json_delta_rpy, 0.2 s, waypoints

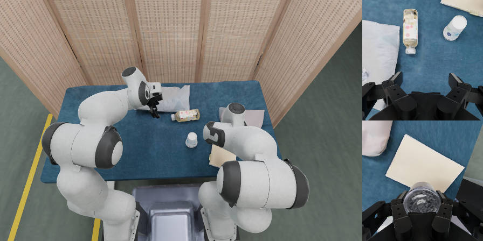R 331 -299 149, 0 0 -100, -97 -24 0, 52. L 508 52 215, 0 -31 -95, -100 -7 2, 85. Camera -171 -34 1225, 51 -3 -86, -5 -100 1

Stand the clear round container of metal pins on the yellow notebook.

{"right": {"position": {"x": -12.3, "y": -22.5, "z": -18.3}, "rotation": {"roll": 0.0, "pitch": 0.1, "yaw": 1.2}, "grip": 0.47}, "left": {"position": {"x": 32.5, "y": -26.1, "z": -14.3}, "rotation": {"roll": -1.2, "pitch": -0.7, "yaw": 1.5}}}
